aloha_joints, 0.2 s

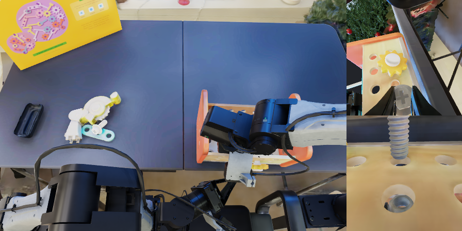R joints 69 98 67 -53 22 -108, 175 -121 73, 38 -4 -92, 8 100 -1, 32. L joints -91 137 50 80 -29 103, 74 -109 27, 47 -88 -10, 21 22 -95, 20. Camera -71 52 670, 48 -3 -88, -4 -100 1
[-1.590, 2.392, 0.881, 1.401, -0.505, 1.806, 0.20, 1.199, 1.707, 1.172, -0.921, 0.380, -1.885, 0.32]

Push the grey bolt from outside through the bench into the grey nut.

[-1.588, 2.383, 0.883, 1.405, -0.517, 1.805, 0.00, 1.199, 1.707, 1.172, -0.921, 0.380, -1.885, 0.22]
